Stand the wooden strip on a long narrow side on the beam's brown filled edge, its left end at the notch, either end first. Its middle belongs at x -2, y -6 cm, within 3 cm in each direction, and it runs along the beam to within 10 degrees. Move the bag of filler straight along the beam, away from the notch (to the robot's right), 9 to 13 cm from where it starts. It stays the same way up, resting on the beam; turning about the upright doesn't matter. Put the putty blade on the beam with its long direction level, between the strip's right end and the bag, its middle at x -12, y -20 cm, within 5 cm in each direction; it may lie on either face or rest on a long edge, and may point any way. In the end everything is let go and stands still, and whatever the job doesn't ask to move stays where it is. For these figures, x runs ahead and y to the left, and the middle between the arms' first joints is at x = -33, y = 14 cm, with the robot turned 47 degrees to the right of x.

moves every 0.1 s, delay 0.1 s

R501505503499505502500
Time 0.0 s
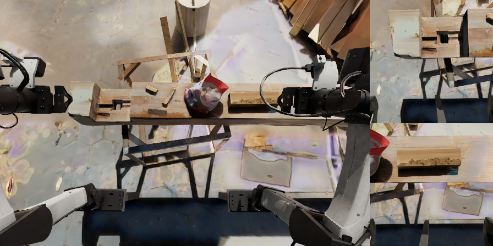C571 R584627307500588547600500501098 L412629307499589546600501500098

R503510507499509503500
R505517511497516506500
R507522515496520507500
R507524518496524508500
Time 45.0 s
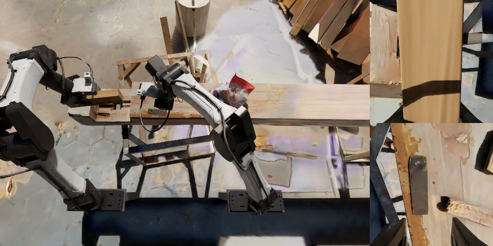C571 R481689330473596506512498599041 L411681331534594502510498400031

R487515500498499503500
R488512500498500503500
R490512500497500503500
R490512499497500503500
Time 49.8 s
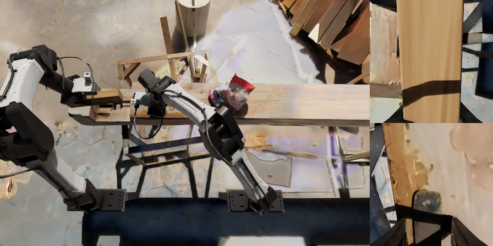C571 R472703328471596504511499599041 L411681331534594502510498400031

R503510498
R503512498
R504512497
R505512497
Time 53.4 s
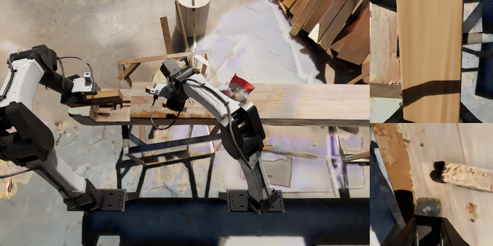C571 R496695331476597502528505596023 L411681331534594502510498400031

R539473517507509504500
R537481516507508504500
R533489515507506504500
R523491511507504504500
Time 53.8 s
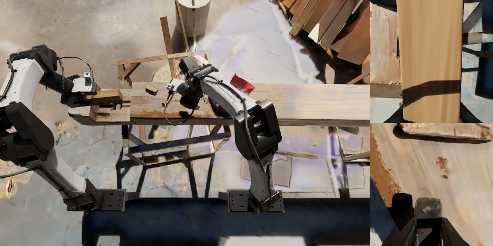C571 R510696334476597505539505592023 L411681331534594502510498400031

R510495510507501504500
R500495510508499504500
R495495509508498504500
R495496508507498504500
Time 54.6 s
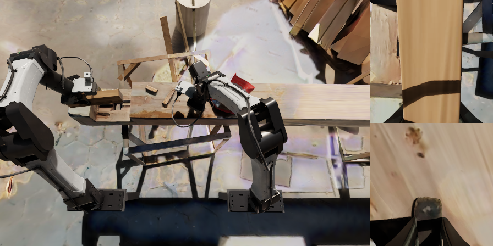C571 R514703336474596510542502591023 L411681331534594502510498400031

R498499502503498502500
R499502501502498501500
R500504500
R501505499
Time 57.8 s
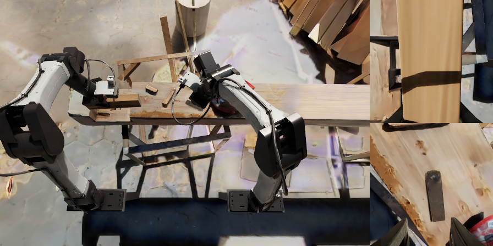C571 R518680332474595519555499584039 L433685330533594496503495400031

R511469494507514502500 L532492503504498499490
R510470497508514502500 L532493502504498499490
R510469497509515503500 L535494501504498499490
R513468494510517503500 L542493501504499499490
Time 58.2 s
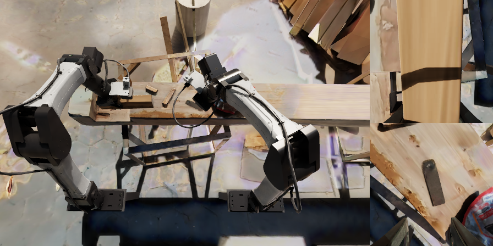C571 R521676329477594524566497575039 L443686330533594496502495400031

R510468497510513503500 L535492501504500499490
R510467499511514504500 L535492501504499499490
R511468499511515504500 L535493503504499499490
R514469495511517503500 L540495504504499499490
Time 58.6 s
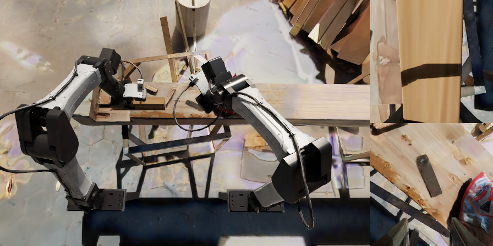C571 R525672326479593531576495565039 L455686329533594495500495400031

R517463493513521504500 L541503505504500499490
R520460493514524504500 L538511507504499499490
R523458492515527505500 L523520510504498499490
R524458492515529505500 L511526511503497500490
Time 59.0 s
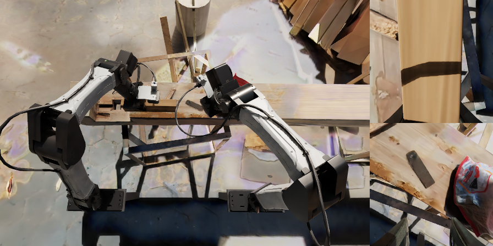C571 R530666323484589542587493548039 L468688328533594495496496400031

R525460491514529504500 L503526508503497500490
R527461490514530504500 L500524506502498500490
R529463488513530504500 L500520506
R531465486513530503500 L501517507503499500490
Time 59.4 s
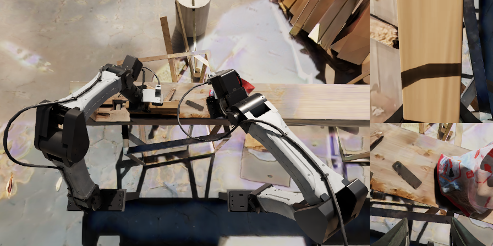C571 R535657319494584554597493523039 L469694328533594496498496400031

R532465485513531503500 L500516506
R531466485512530503500 L500516505
R527472488510523502500 L500513504
R525473490510521502500 L500510504
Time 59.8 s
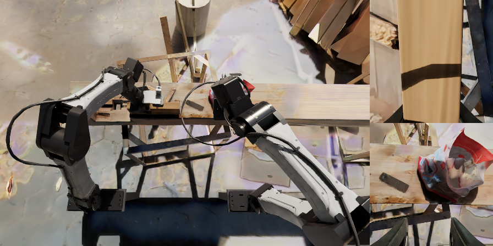C571 R541652315506580559600494498039 L469697329534594497498497400031

R522472492510518502500 L499510503
R520470492510517502500 L499510503
R518469493510515502500 L499510503
R515470495510511502500 L499510502
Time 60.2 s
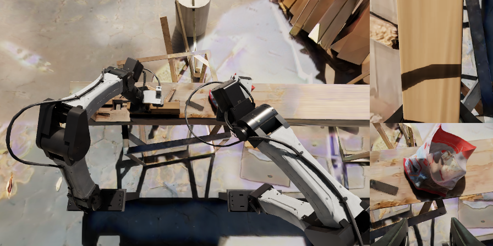C571 R545650313514579559598495483039 L469697329534594497498497400031

R514471495510510502500 L499510503
R514471495510510501500 L499511502
R514471495510510501500 L499511502
R514470496510510501500 L499510502
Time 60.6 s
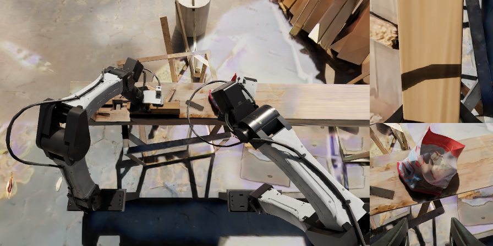C571 R547648312518578560597496476039 L469697329534594497498497400031

R514472496510509501500 L499510503
R512473497509507501500 L499510502
R510476498509505501500 L499510502
R508476499508503501500 L499510502
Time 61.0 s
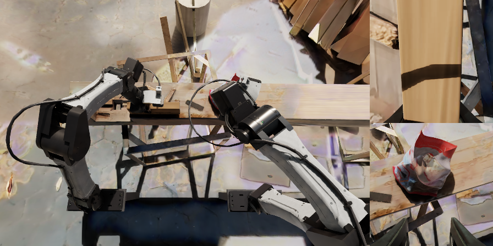C571 R548647311522577560596496471039 L469697329534594497498497400031

R508477499508503501500 L499510502
R507477499508502501500 L499511502
R507477499508502501500 L499510502
R507477499508502501500 L499510502
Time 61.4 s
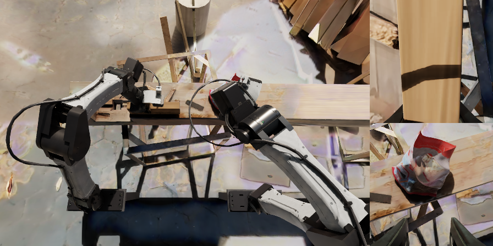C571 R549647311522577560595496470039 L469697329534594497499497400031

R507477499508502501500 L499510502
R507477499508502501500 L499510502
R506480499507502501500 L499510502
R504487500504501500500 L499510502
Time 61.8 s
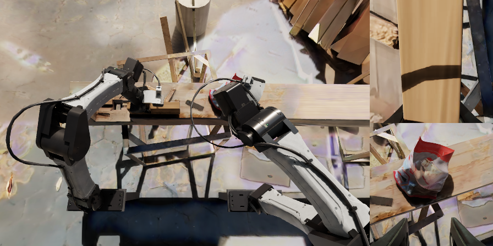C571 R550642311521573564595500469039 L469697329534594497499497400031

R502496500 L499510502
L499509502
L499509501
L499509501
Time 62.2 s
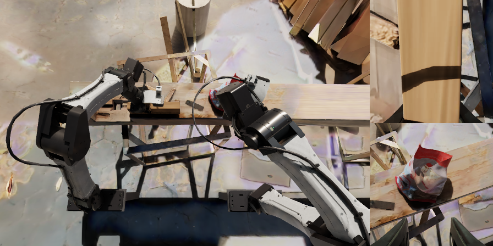C571 R550641311522573565595500469039 L469697329534594497499498400031

L498509502
L499509502
L498509501
L498509502
L498509501
L498509501
L498509501
L498508502
L498508501
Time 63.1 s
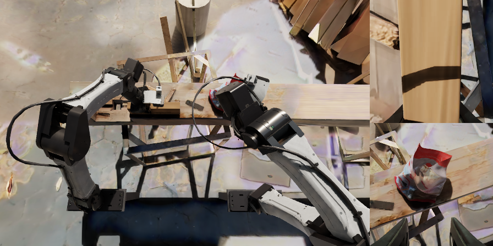C571 R550641311522573565595499468039 L469697329534594498499498400031

L498508502
L498508502500500501530
L498508501500500501530
L498508501500500501525
L497505499
L497504499
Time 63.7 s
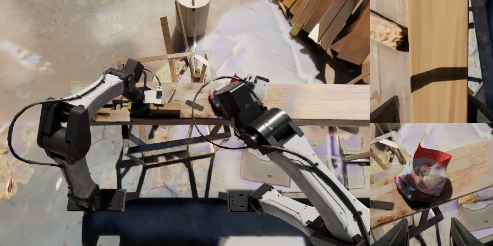C571 R550641311522573565595499468039 L469698330534594499499499400060

L497503499
L497503498
L497503498
L497491498
L497478498
L499458498
L501440500
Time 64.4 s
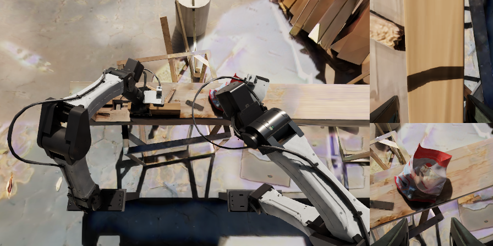C571 R550641311522573565595499468039 L469696330534594497499497400060

L509428497501500499500
L515423491501500497500
L524425485500500496500
L531430480498500495500
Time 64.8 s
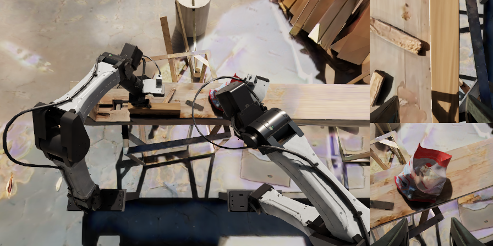C571 R550641311522573565595499468039 L473677333536593501499501400060

L530441479497499495500
L525450481497499495500
L513468484496498497500
L505480488497498498500
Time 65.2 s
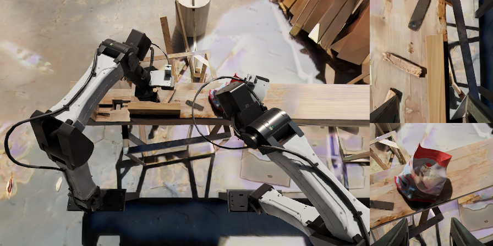C571 R550641311522573565595499468039 L483663330541591501498502400060

L500490491497498499500
L500491494
L500491495
L500491495
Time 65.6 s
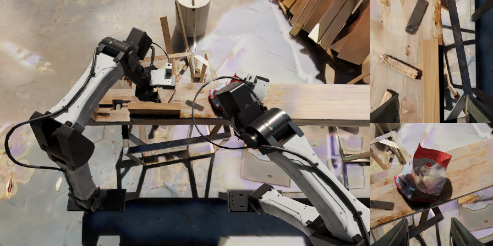C571 R550641311522573565595499468039 L483662329541591499499499400060

L501491496
L501491496
L500491496
L501491496
L501491496
L500491496
L501491496
L501491496
L501491496
L500491496
L501491496
L501491497
L501491497
L501491497
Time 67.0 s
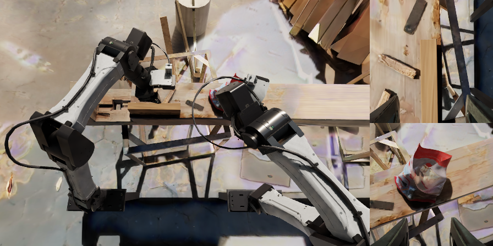C571 R550641311522573565595499468039 L483662328541591498500498400060

L501491498
L501491498
L501491498
L501491498
L501491498
L501491498
L501492499
L501493499
L501493499
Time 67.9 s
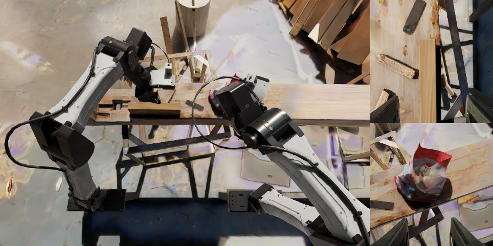C571 R550641311522573565595499468039 L483662328541591498500497400060

L501493499
L501493499
L501493499
L500494500
L500496500
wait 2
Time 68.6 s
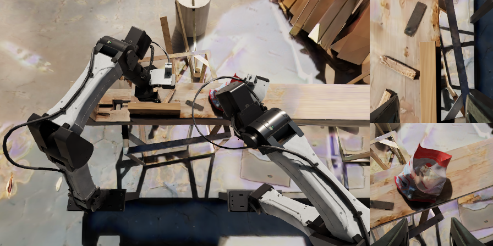C571 R550641311522573565595499468039 L483660328541591499500499400060

hold
hold
hold
hold
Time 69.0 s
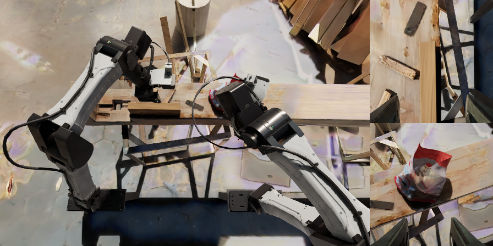C571 R550641311522573565595499468039 L483660328541591499500499400060

done
